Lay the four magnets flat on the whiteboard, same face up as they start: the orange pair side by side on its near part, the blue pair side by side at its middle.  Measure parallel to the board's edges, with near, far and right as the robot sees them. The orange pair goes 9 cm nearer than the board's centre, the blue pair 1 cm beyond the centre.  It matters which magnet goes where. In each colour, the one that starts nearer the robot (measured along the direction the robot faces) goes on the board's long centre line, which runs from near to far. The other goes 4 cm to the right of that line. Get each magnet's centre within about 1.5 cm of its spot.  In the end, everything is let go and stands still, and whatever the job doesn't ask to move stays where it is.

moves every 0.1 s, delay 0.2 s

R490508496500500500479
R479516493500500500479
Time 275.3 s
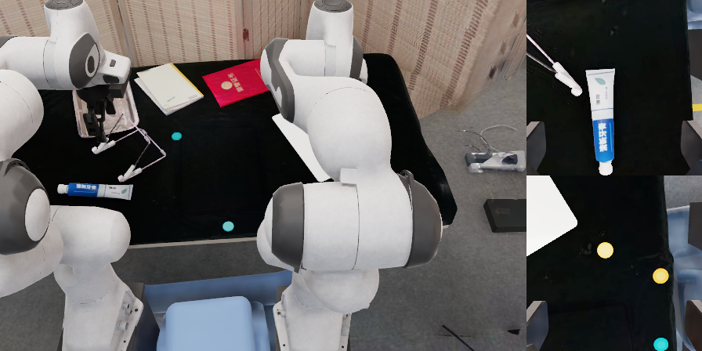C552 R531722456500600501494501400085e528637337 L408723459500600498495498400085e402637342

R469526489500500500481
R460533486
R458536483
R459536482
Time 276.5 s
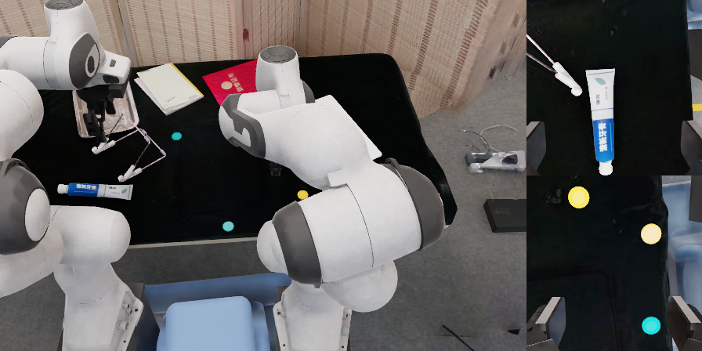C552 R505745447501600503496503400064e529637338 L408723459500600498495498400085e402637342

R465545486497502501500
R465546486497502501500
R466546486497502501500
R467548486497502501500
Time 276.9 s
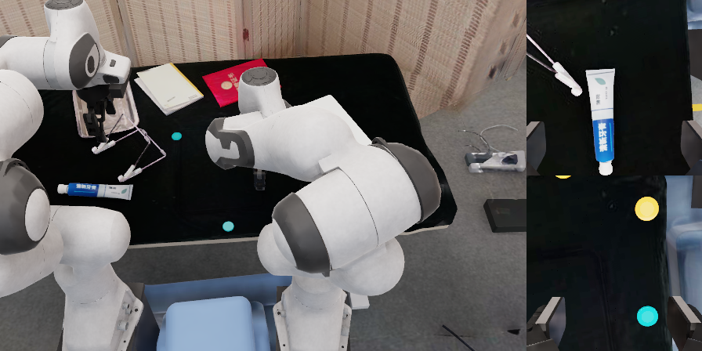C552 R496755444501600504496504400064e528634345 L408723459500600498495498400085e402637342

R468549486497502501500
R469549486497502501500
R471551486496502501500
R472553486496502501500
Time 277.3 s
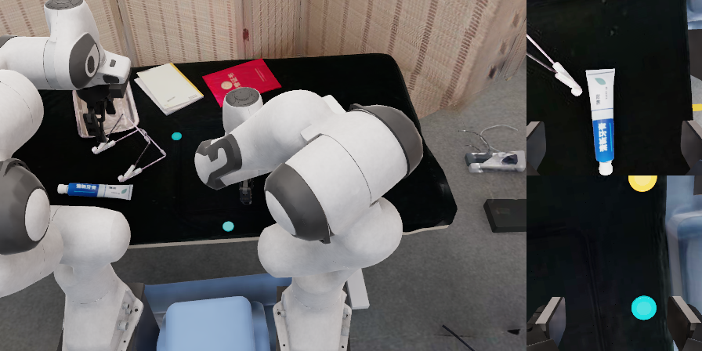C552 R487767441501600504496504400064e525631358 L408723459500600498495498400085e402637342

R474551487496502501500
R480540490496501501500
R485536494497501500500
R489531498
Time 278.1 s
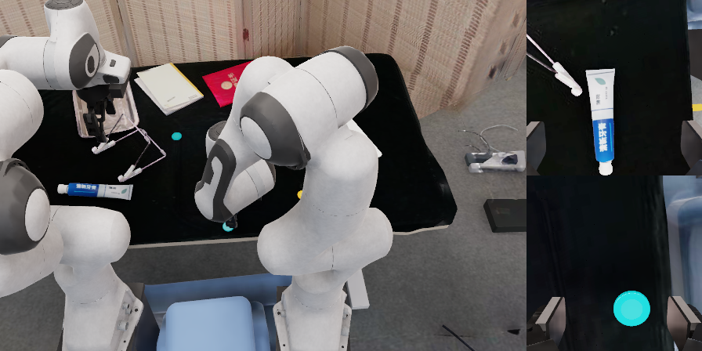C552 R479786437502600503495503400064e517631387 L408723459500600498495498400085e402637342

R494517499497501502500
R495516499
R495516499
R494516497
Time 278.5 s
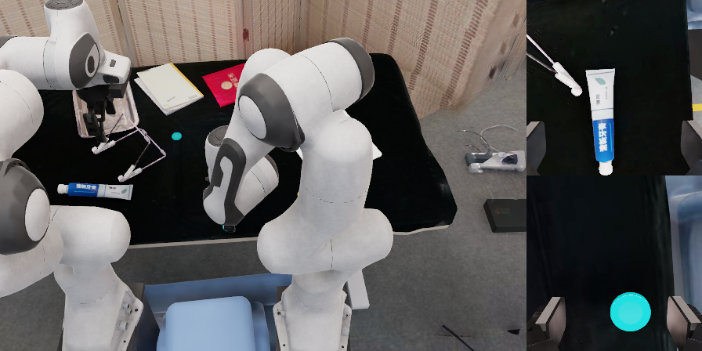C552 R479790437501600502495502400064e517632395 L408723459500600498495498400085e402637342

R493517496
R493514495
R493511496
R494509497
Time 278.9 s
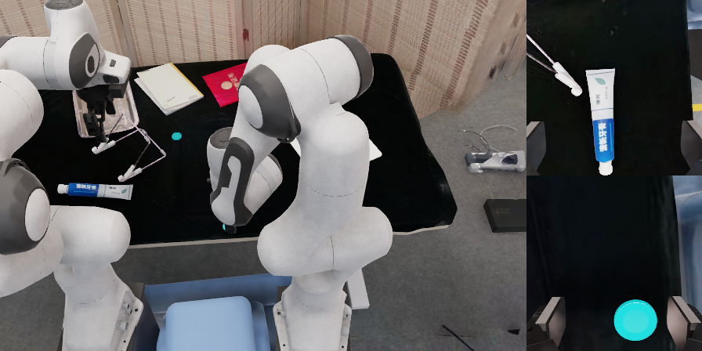C552 R479793438500600502495502400064e516633399 L408723459500600498495498400085e402637342

R494507497
R495506497
R495506497
R495506497
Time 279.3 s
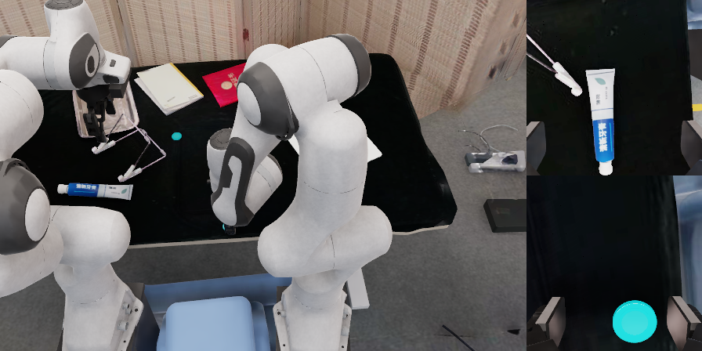C552 R478793438500600501495501400064e516634401 L408723459500600498495498400085e402637342

R495506497
R495506497
R495506497
R495506497
R496505498
R498504499
R499502500
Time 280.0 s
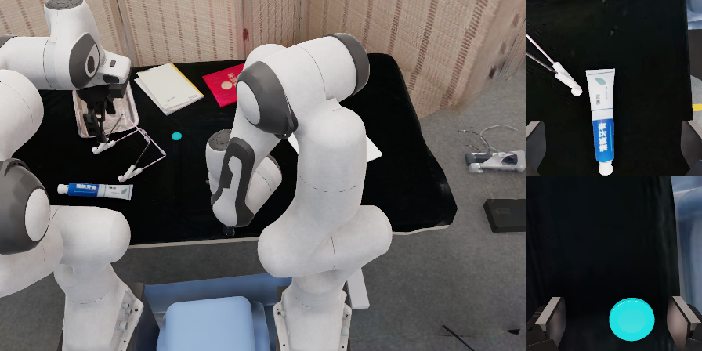C552 R477794437500600500495500400064e516635402 L408723459500600498495498400085e402637342

hold
hold
hold
hold
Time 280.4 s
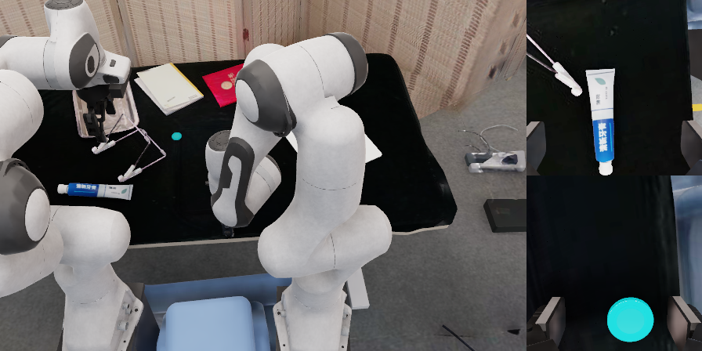C552 R477795437500600500494500400064e515635403 L408723459500600498495498400085e402637342

R498499498
R497498496
R496497494
R496496492
R497496493
R499496495
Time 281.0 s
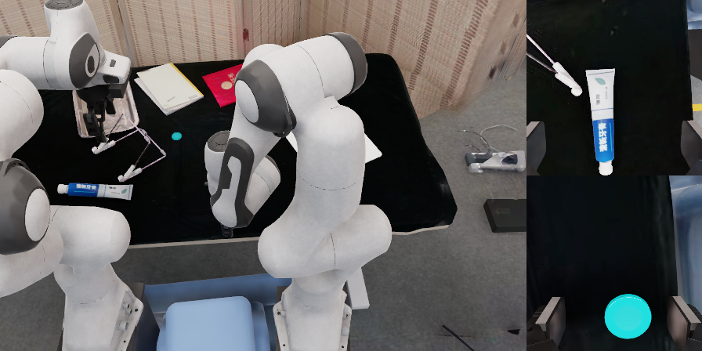C552 R476795436500600500495500400064e515635403 L408723459500600498495498400085e402637342

R501496496
R502496497
R502496497
R502496498
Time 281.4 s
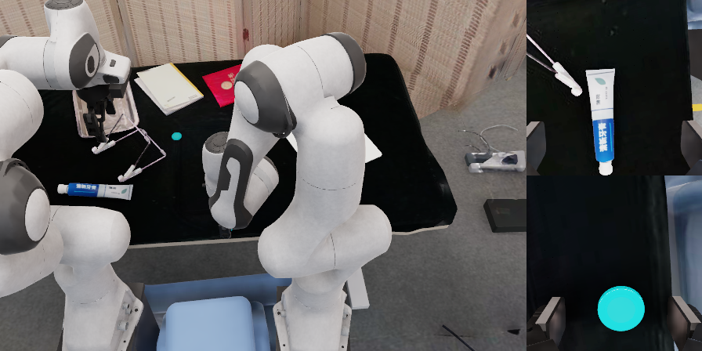C552 R475795435500600500496500400064e515635403 L408723459500600498495498400085e402637342

R502496498
R503496498
R504496499
R504497499
R504497499
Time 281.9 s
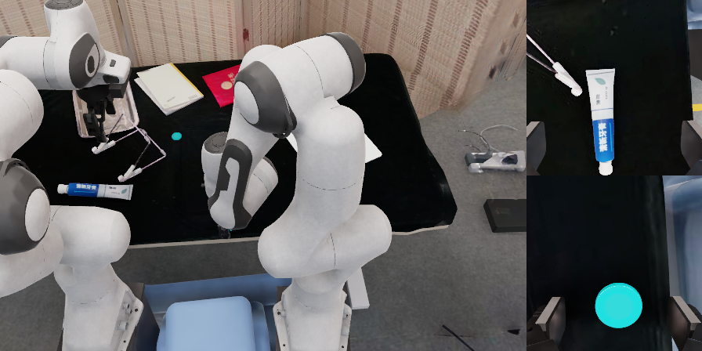C552 R475795435499600500495500400064e515635403 L408723459500600498495498400085e402637342

R504497499
R504497499
R504497499
R504497499
R504497499
R504496499
R504496500
R504496501
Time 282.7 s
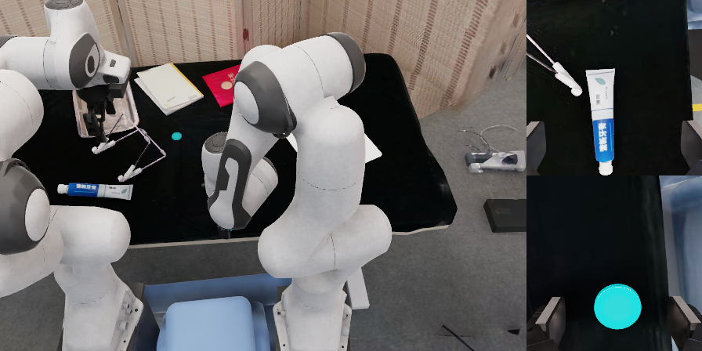C552 R475795435499600499493499400064e515635402 L408723459500600498495498400085e402637342

R504496502
R504497502
R504497502
R504497502
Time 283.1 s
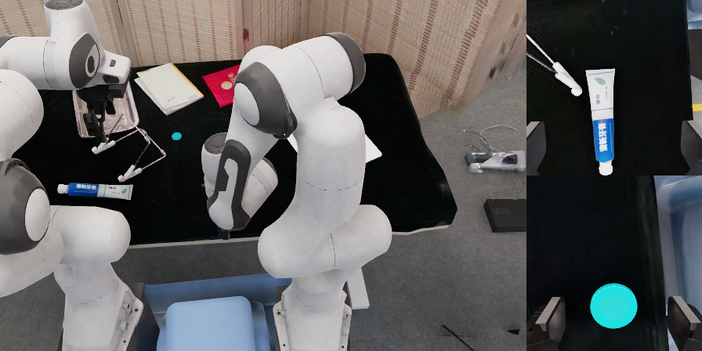C552 R475795434499600499493499400064e515635402 L408723459500600498495498400085e402637342

R504497502
R504497502
R504496502
R505496503
R505496503
R505497502
R504497502
R503498501
R503498501
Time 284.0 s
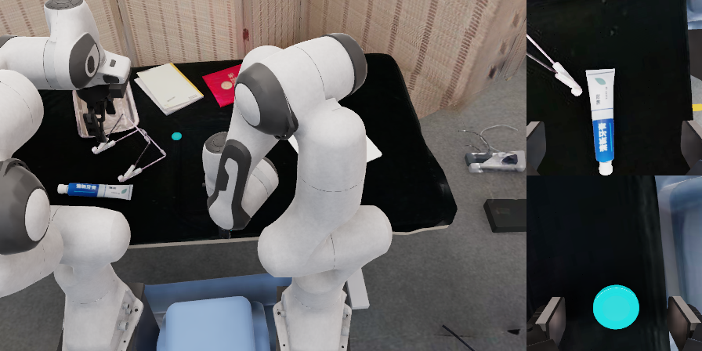C552 R475794435499600500493500400064e515634401 L408723459500600498495498400085e402637342

R503498501
R503498501
R503498502
R503498502
R503498502
R503498502
R503498502
R503498501
R502499500
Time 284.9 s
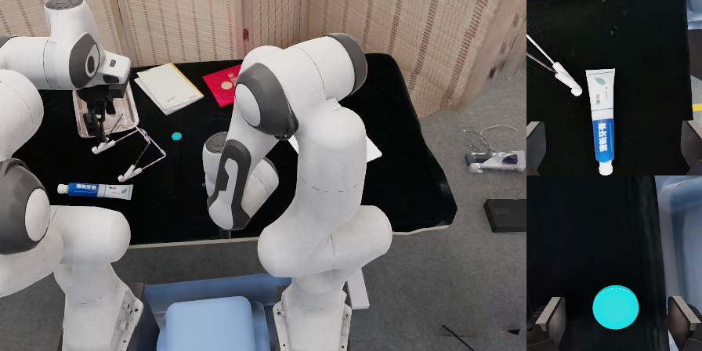C552 R475794435499600500494500400064e515634401 L408723459500600498495498400085e402637342

R502499500
hold
hold
hold
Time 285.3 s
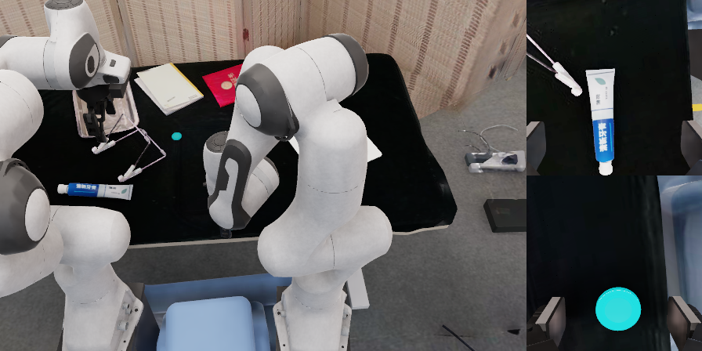C552 R476793435499600500494500400064e515634400 L408723459500600498495498400085e402637342

R500501500500500499460
R500501500500500499460
R500501500500500499460
R499501500501500500460
R499500500501500500469
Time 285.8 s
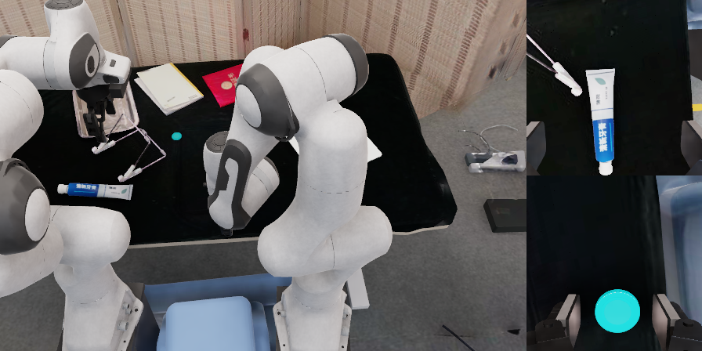C552 R476794435500600500494500400032e515634400 L408723459500600498495498400085e402637342

R499500500501500500473
R498491500501500500473
R498482500501500500473
R504476506501496500490
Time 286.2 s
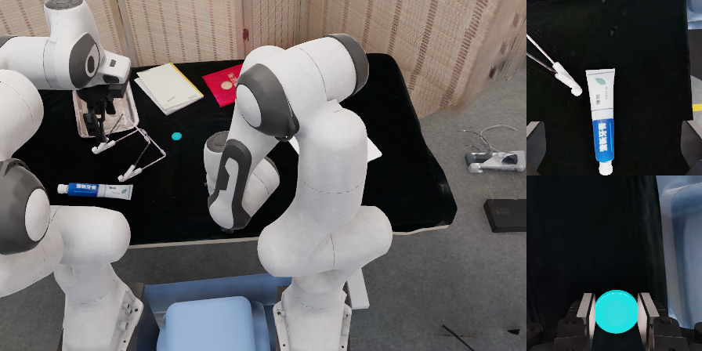C552 R476793435500600500494500400027e515633398 L408723459500600498495498400085e402637342

R511472513502493499490
R521474524502492499490
R527478531502492499490
R527483532501493499490
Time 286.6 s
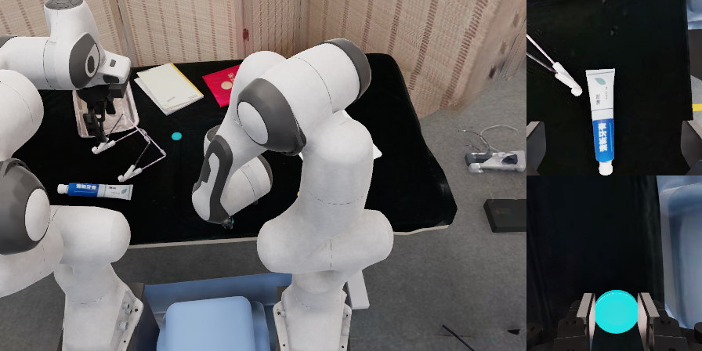C552 R478787437500600499499499400027e516631390 L408723459500600498495498400085e402637342

R528489535501494500490
R526492537500494500490
R525493539499494501490
R525495542499493500490
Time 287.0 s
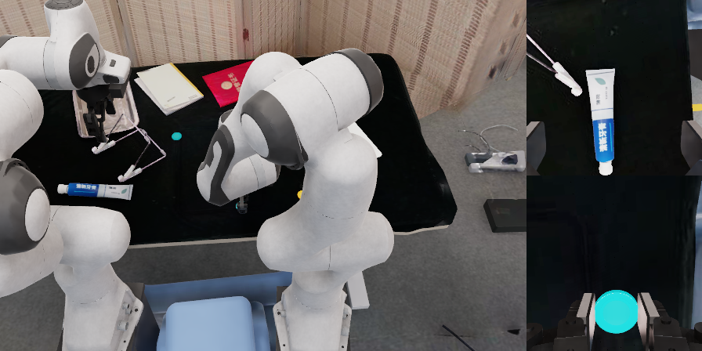C552 R488782446500600501506501400027e518630384 L408723459500600498495498400085e402637342

R526496544499493500490
R526498544499493500490
R527501544499492500490
R527505544498492500490
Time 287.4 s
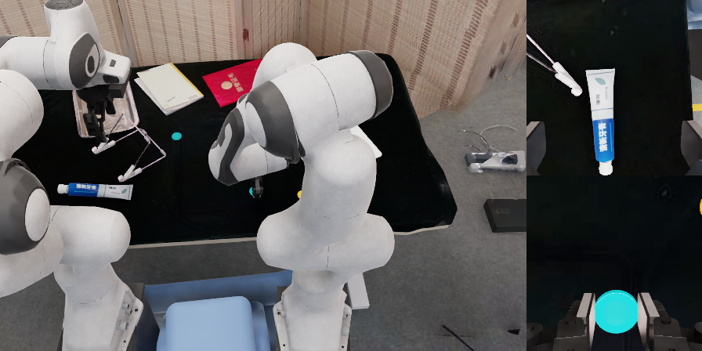C552 R497779457500600502512502401027e521630386 L408723459500600498495498400085e402637342

R526509544498492500490
R527512545497492500490
R527514546497492500490
R528515546497493500490
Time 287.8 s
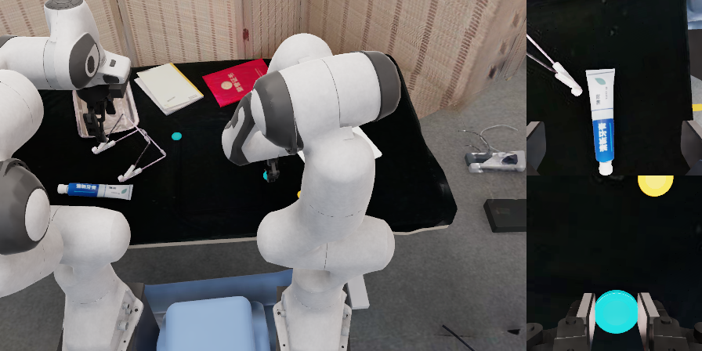C552 R506776467500600503519503402027e524630390 L408723459500600498495498400085e402637342

R529516547497493500490
R530517547497493500490
R531517547497492500490
R532518548498492499490
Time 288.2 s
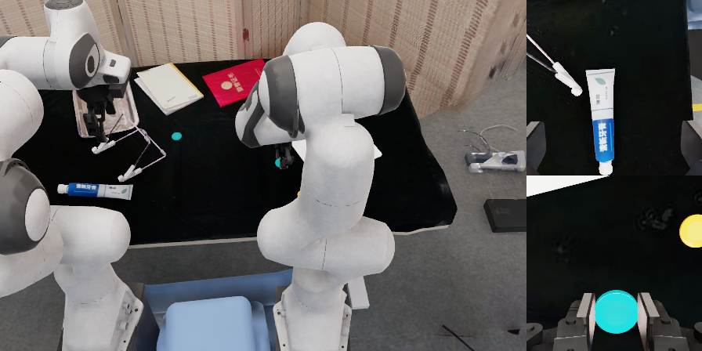C552 R514776478500600503525503403027e527632397 L408723459500600498495498400085e402637342

R533519548498492499490
R533521547498492499490
R534522547497492499490
R535524547497492499490
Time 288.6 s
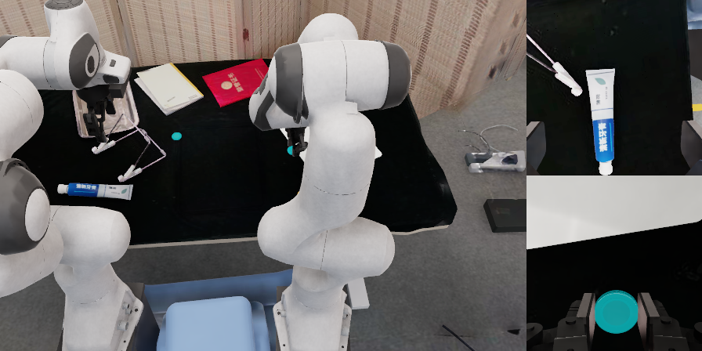C552 R523776489499600503532503405027e531635405 L408723459500600498495498400085e402637342

R535525547498493498490
R536527547498493498490
R537530547498493498490
R535530545498493498490
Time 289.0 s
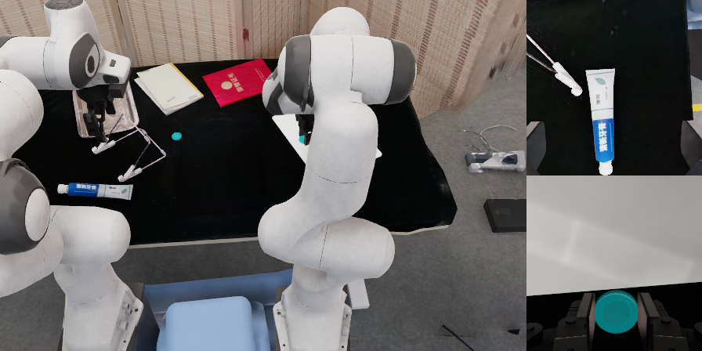C552 R532777501499600503539503408027e535638413 L408723459500600498495498400085e402637342

R528528535498494498490
R525530530498496498490
R523530526498497498490
R522530524498498497490
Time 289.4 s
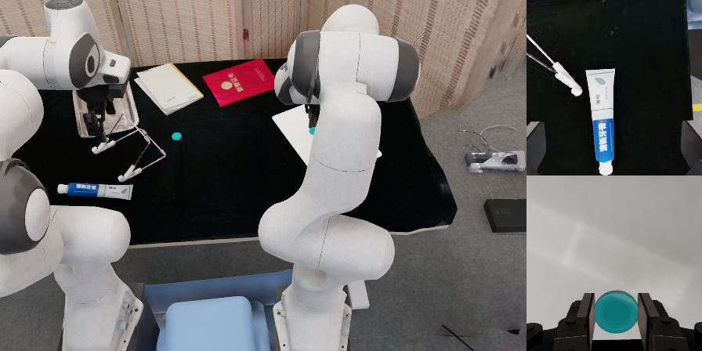C552 R539780510498600503543503410027e538643420 L408723459500600498495498400085e402637342

R521529522498499497490
R520528520498499497490
R517526516498499497490
R516526513498498497490
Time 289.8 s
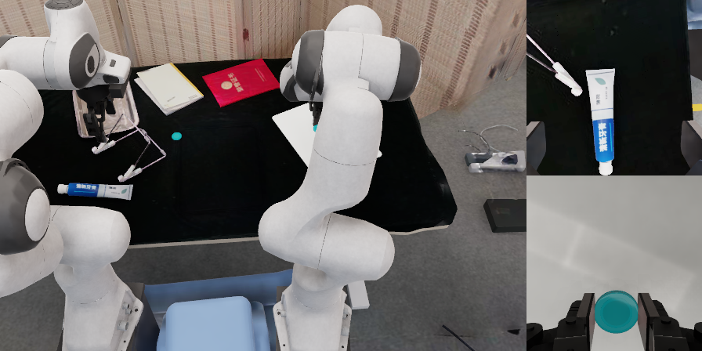C552 R542783515498600503544503410027e540646424 L408723459500600498495498400085e402637342

R514526511498498497490
R514527510498499497490
R514528509498499497490
R515529509498499497490
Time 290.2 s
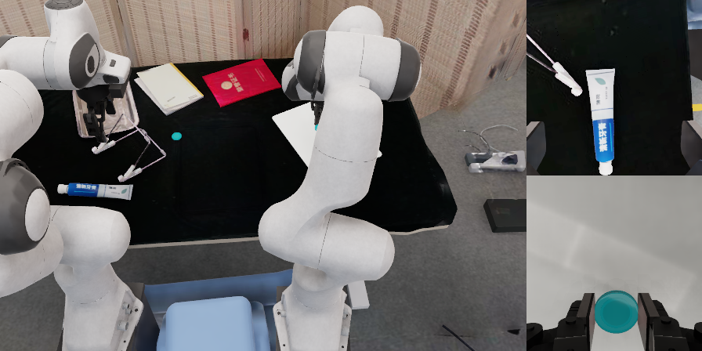C552 R543785516498600502544503410027e541648426 L408723459500600498495498400085e402637342

R514526509498499497490
R513524508498499497490
R512522508499498497490
R512520507499498497490
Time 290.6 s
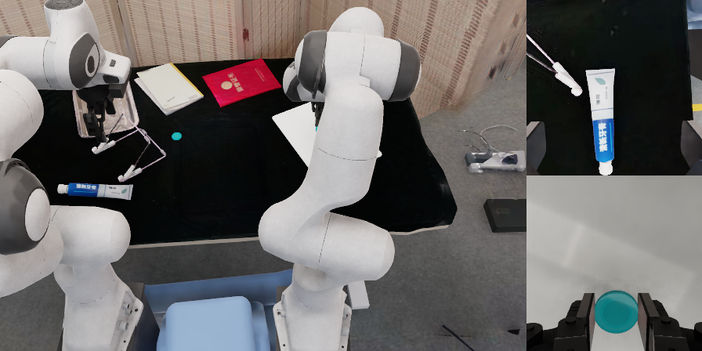C552 R544787517497600502544503410027e542650428 L408723459500600498495498400085e402637342

R512520506499498497490
R512520506499499497490
R512520506499499497490
R512520506499499497490
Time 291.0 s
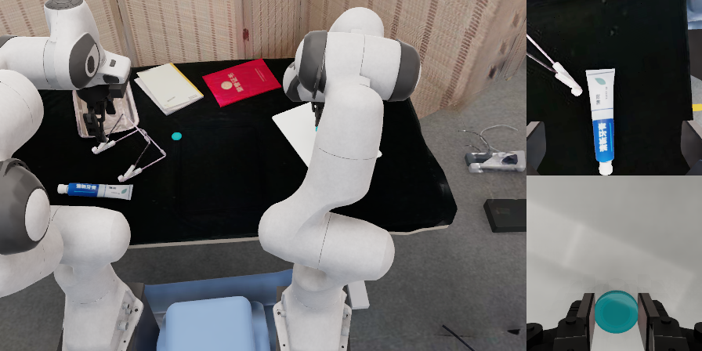C552 R544787517497600502544503410027e542650428 L408723459500600498495498400085e402637342

R511520506499499497490
R511520506499499497490
R511520506499499497490
R511520506499499497490
R511520506499499497490
R510519506
R506516504
R502511503
R499506502
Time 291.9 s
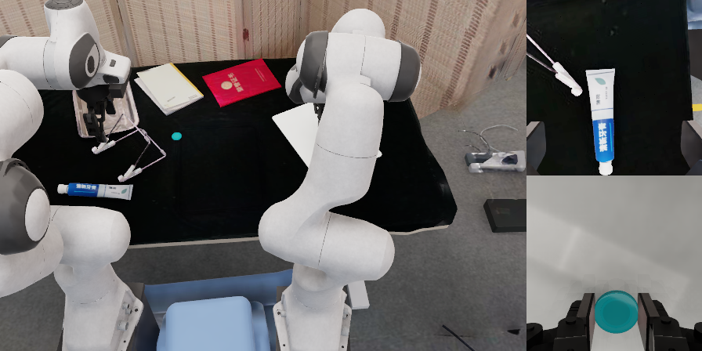C552 R547791518499600501546501411027e543652430 L408723459500600498495498400085e402637342

R499502501
hold
hold
hold
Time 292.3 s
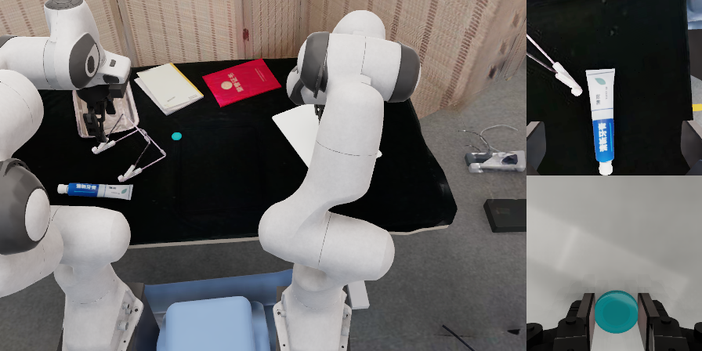C552 R547792519499600500546501411027e543653431 L408723459500600498495498400085e402637342

R498501500
R498501500
R498501500
R498501500
R498503500500500500537
R498504500500500500537
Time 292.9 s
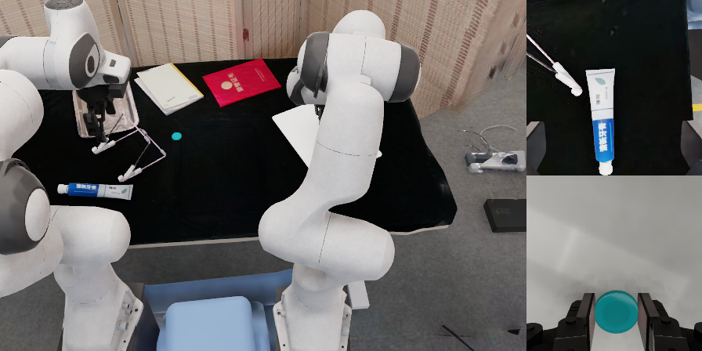C552 R547792519500600500545500411027e543653431 L408723459500600498495498400085e402637342

R498503500500500500537
R498502500500500500527
R494495500500500500515
R491488500
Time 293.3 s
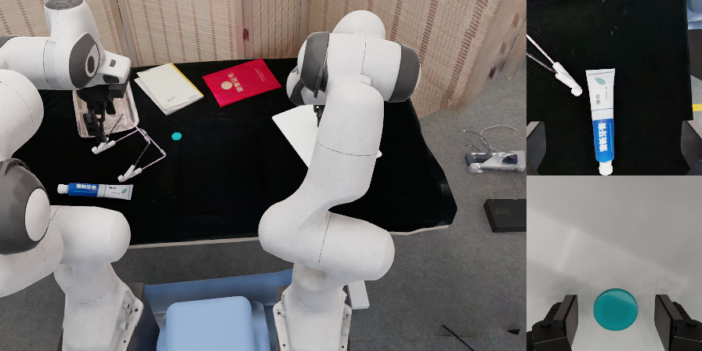C552 R547792518500600500545500411061e543654431 L408723459500600498495498400085e402637342

R477482500
R465477498
R465476496
R460476493
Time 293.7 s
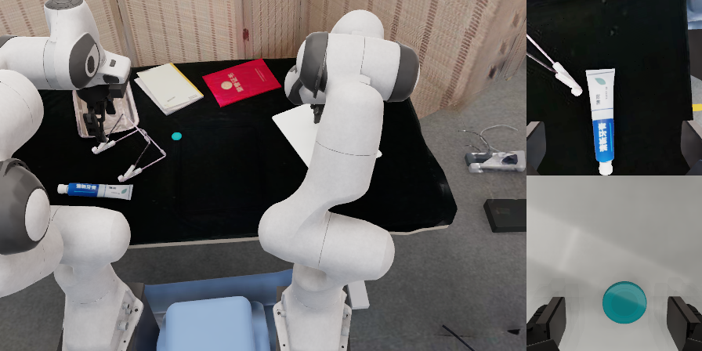C552 R543791520499600501545501411064e542653431 L408723459500600498495498400085e402637342

R459478489
R456480487
R467483486
R466485485
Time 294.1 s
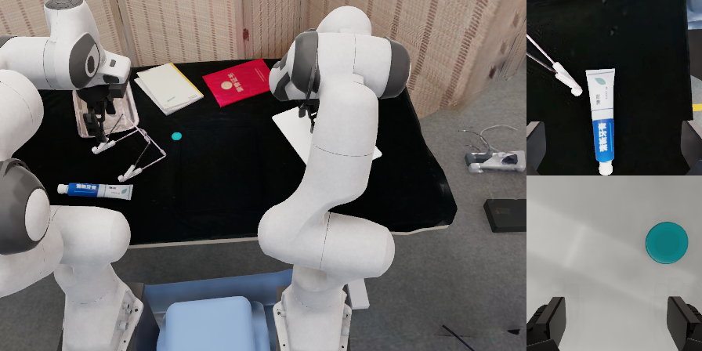C552 R530787522499600502545502411064e537652430 L408723459500600498495498400085e402637342

R464486484
R459486484
R467487485
R466487485
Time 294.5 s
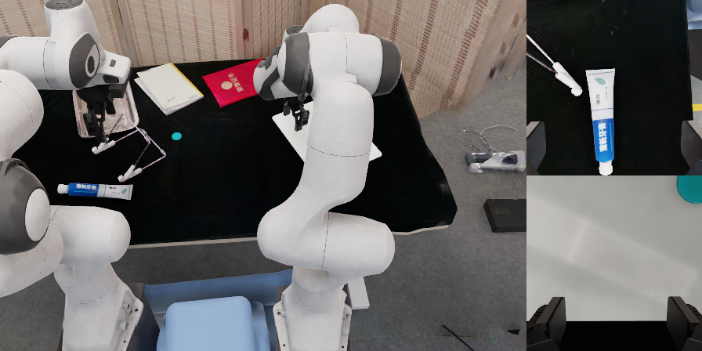C552 R519785522499600502545502411064e533651430 L408723459500600498495498400085e402637342

R465488486
R461488486
R469489488
R467489489
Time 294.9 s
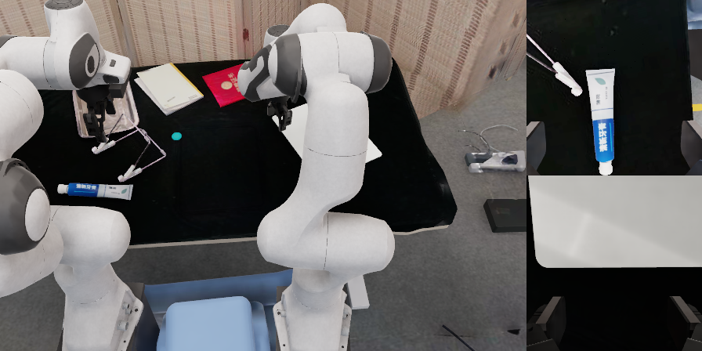C552 R506784520498600502545502411064e529650430 L408723459500600498495498400085e402637342

R465489491
R460489492
R468491493
R466493493
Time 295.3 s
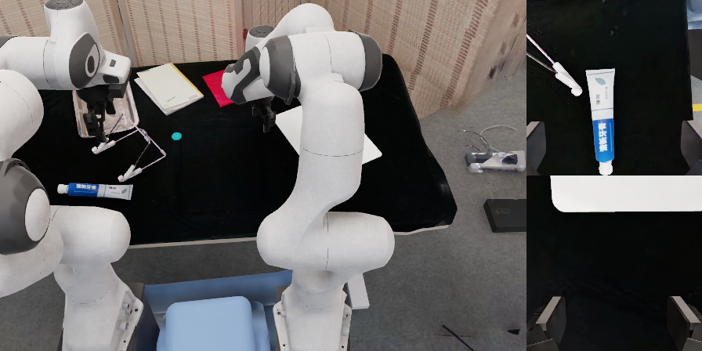C552 R495783519499600502545502411064e525650429 L408723459500600498495498400085e402637342

R464495494
R459497495
R467499496
R464502497
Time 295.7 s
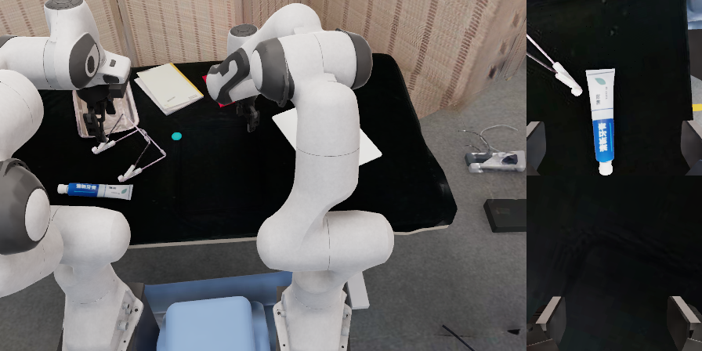C552 R483781518499600502545502411064e521651429 L408723459500600498495498400085e402637342

R462504498
R457505498
R465504499
R463505499
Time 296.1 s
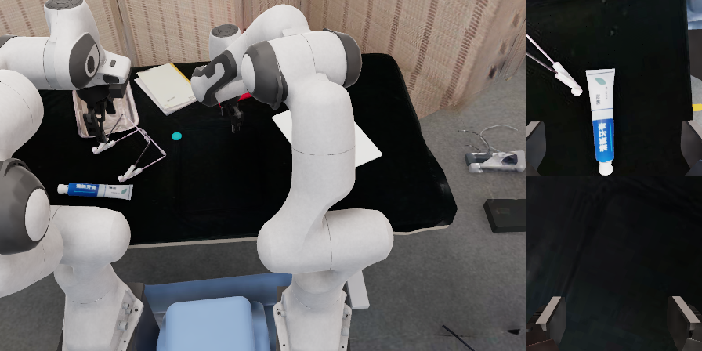C552 R472782517499600502545502411064e516652430 L408723459500600498495498400085e402637342

R462506499
R458506499
R466506499
R463507499
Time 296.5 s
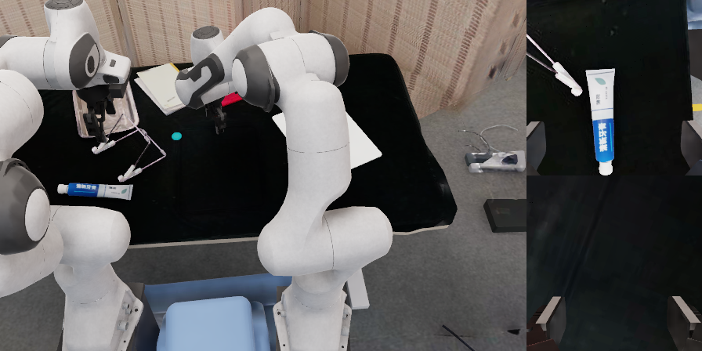C552 R460783517499600502545502411064e512655432 L408723459500600498495498400085e402637342

R462509499
R459510500
R466508500
R469510500
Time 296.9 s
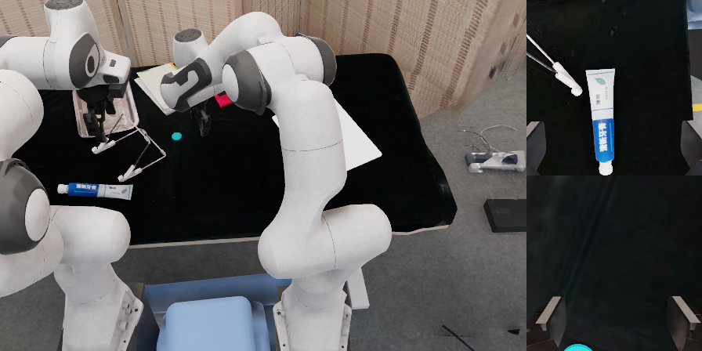C552 R449785516499600502545502411064e507659434 L408723459500600498495498400085e402637342

R474511501
R478511501
R481510501
R484508501
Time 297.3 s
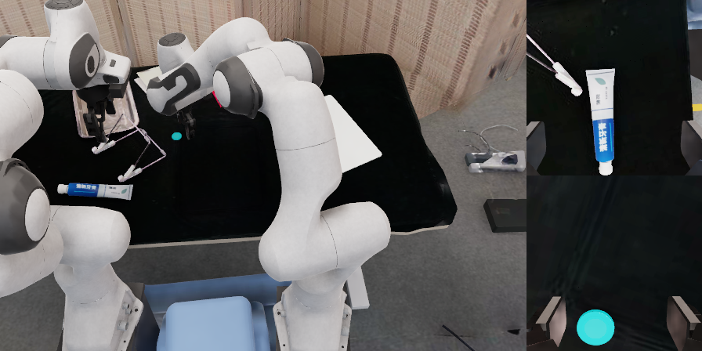C552 R440788516499600501545502411064e502664436 L408723459500600498495498400085e402637342

R489505501
R493505501
R495505501
R496507501
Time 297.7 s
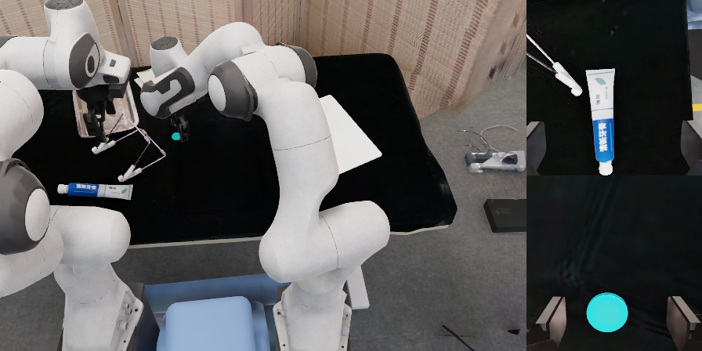C552 R435791516498600501545502411064e500667437 L408723459500600498495498400085e402637342

R496508501
R495508500
R496506501
R497503501
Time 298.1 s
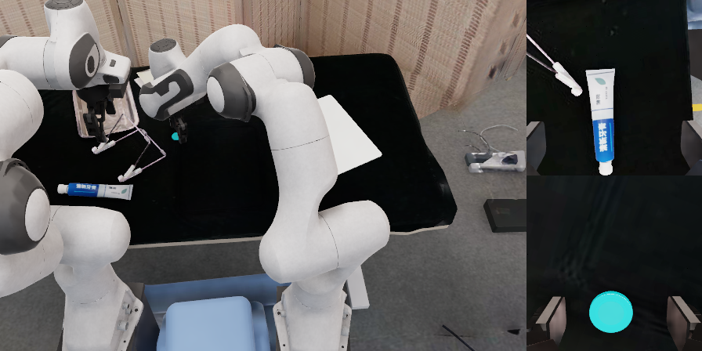C552 R434793516498600501545501411064e499669438 L408723459500600498495498400085e402637342

R498500501
hold
hold
hold
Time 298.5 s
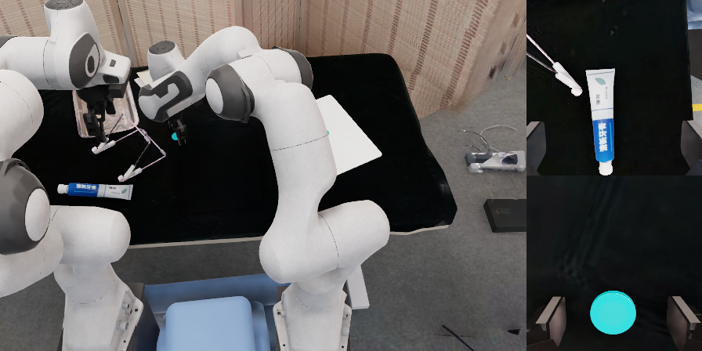C552 R434794516498600501545501411064e498670438 L408723459500600498495498400085e402637342

hold
R500499500500500498460
R500500500500500499460
R500500500500500499460
R500501500500500499460
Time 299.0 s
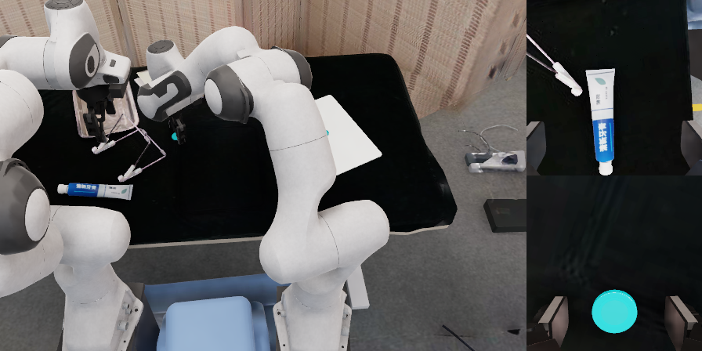C552 R433794516500600501545501411046e498670438 L408723459500600498495498400085e402637342

R501501500500500500469
R501501500499500500473
R501501500499500500473
R501501500499500500473
